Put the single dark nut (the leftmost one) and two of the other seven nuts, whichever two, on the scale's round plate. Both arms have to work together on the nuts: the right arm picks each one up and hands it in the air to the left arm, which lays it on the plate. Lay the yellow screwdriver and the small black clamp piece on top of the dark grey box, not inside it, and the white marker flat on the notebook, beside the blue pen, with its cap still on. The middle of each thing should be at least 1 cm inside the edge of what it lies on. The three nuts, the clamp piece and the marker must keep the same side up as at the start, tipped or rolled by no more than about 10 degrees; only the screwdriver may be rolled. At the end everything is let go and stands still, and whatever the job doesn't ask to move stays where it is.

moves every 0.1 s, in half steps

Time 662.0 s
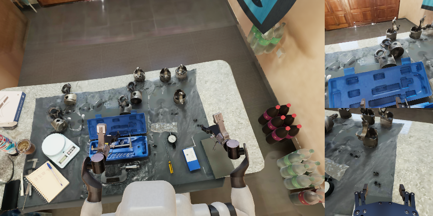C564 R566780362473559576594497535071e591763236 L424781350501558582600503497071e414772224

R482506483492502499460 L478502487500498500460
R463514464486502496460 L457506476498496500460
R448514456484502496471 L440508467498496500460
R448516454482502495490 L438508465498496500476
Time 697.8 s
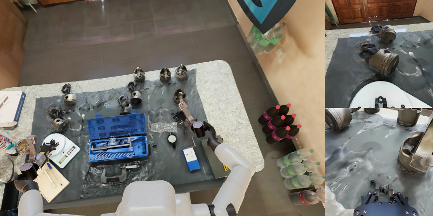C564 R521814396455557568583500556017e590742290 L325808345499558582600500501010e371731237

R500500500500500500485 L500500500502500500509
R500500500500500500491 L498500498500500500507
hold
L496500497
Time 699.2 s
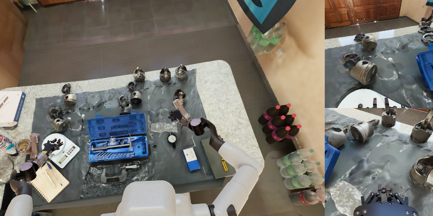C564 R510794387446557562575500566010e596735289 L341794343512558581599500486018e367716229

R445476464500474500491e496502501 L574492503500528500500
R445486462500472500491e493504505 L574492503502528500500
R441490461500470502491 L572490504502524498500
R443494461500470500491 L574494505502524498500
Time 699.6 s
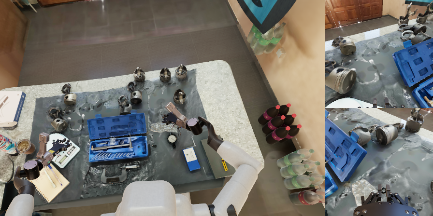C564 R498792379434558549560501580010e595735290 L356794342526558577595500468018e366715229

R444492466502474500491 L574494505502524500500
R443494463502474500491 L576494505502524498500
R441496461500474500491 L578492505502526498500
R443496463500474500491 L576494505502526498500
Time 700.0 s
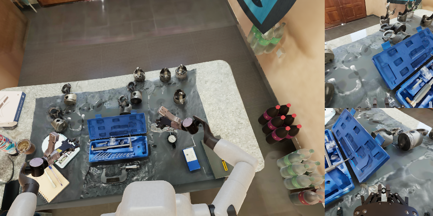C564 R488792371427558537545500589010e592734293 L368794342537559572589500454018e367716229

R442494465500474500491 L576492505502524498500
R442494465500474500491 L576492505502524498500
R440494465502474500491e467510516 L578492505502524498500
R443496463502474500491e465512515 L578494507502524498500
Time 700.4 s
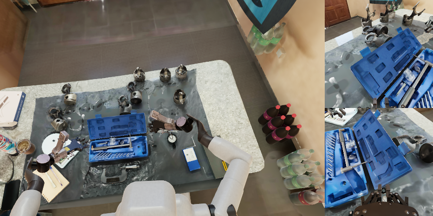C564 R475791362421558520525500597010e585734297 L385794342550559563578500438018e367719231

R441494463500474502491 L578494505502524498500
R443494463500474502491 L576492505502524498500
R442494465500474500491 L576492505502524498500e508534513
R443496463500474500491 L578492505503524496500e510536516
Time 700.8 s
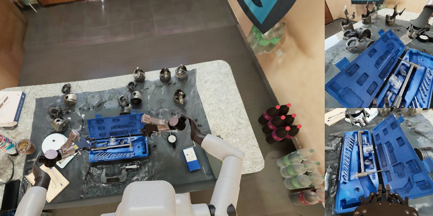C564 R464790354418558505506500600010e578735301 L399794342560559554566500425018e368724234

R441494463500474500491 L578492505503524496500
R443496463500474500491 L576492505502524498500
R442494465502474500491 L578490505502524498500
R444496466502474500491 L578492505502526498500
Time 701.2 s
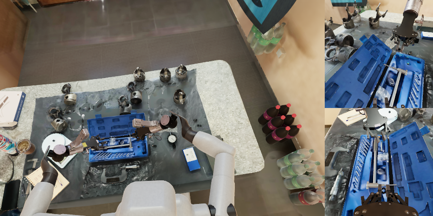C564 R452790346419558489487500599010e568734305 L414794342569559542553500415018e371730238

R444496466500474500491 L578490505503526496500
R466498483500486500491 L576490507503524496500
R488496498e488508498 L572492504502522498500
Re501508496 L546492505502514498500
